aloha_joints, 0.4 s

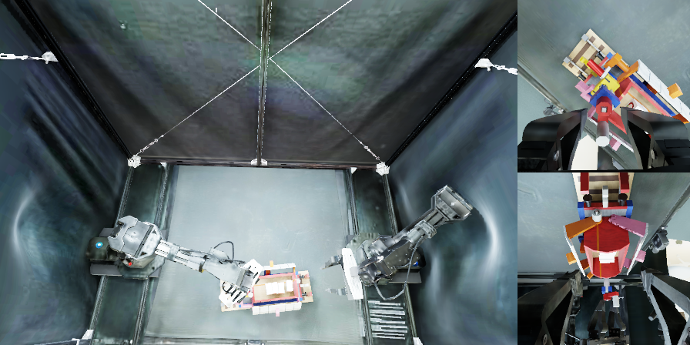R joints 38 -42 47 -20 56 -141, -106 -231 219, -8 55 -83, -99 -12 1, 61. L joints -17 16 -17 0 88 -157, -142 39 215, -2 -3 -100, 76 -65 1, 37. Camera -229 15 1235, 45 -1 -89, 2 -100 2
[-0.304, 0.283, -0.304, -0.008, 1.532, -2.749, 0.60, 0.661, -0.730, 0.820, -0.346, 0.976, -2.465, 0.98]

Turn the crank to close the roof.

[-0.311, 0.298, -0.257, -0.008, 1.495, -2.749, 0.59, 0.661, -0.730, 0.820, -0.346, 0.976, -2.465, 0.99]
